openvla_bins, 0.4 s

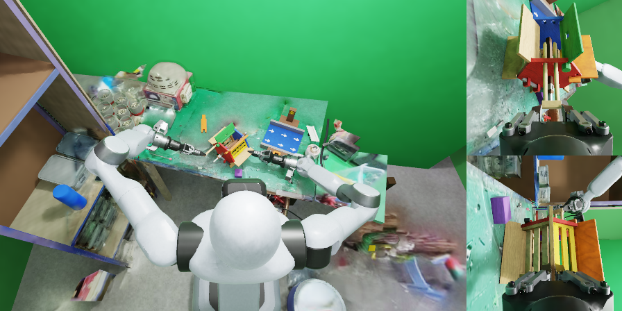R 80 -19 1322, -95 -27 14, 1 -48 -88, 6. L -148 -4 1276, 90 30 32, 37 -12 -92, 31. Camera 1247, 1 -48 -88

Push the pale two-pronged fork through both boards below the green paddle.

128 128 128 128 128 128 0 142 115 135 128 128 128 50
